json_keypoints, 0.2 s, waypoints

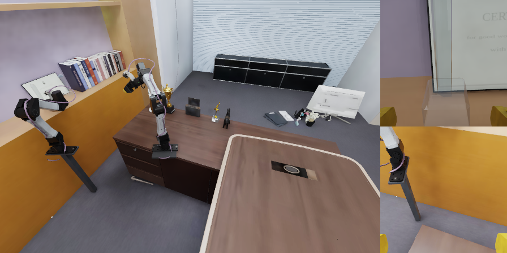R 231 -137 410, 3 90 -44, 100 -4 -1, 77. L 332 579 265, 35 94 -1, 94 -35 -3, 67. Camera -829 -583 908, 77 -1 -64, -2 -100 -1
{"right": {"points": [227.5, -245.3, 461.8, 182.3, -135.6, 409.9, 279.5, -139.1, 409.1]}, "left": {"points": [289.6, 466.6, 266.5, 372.4, 563.6, 263.9, 291.1, 594.2, 266.4]}}

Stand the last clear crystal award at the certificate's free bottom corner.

{"right": {"points": [227.6, -245.2, 461.6, 182.0, -135.6, 409.8, 279.7, -138.9, 408.8]}, "left": {"points": [286.5, 465.2, 273.5, 368.7, 563.1, 273.3, 286.3, 593.0, 273.8]}}
